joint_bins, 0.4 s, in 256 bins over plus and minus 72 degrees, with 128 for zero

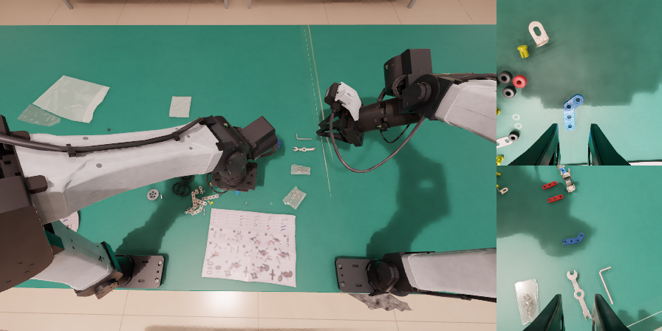R joints 2 94 63 -40 -41 -60, 341 -186 125, 22 66 -72, 94 -34 -2, 22. L joints -52 109 73 -51 0 -46, 217 33 39, 4 -5 -100, -10 -99 4, 23. Camera 52 -3 556, 39 2 -92, 2 -100 -1

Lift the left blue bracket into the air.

128 128 128 128 128 128 60 128 131 128 127 127 128 59
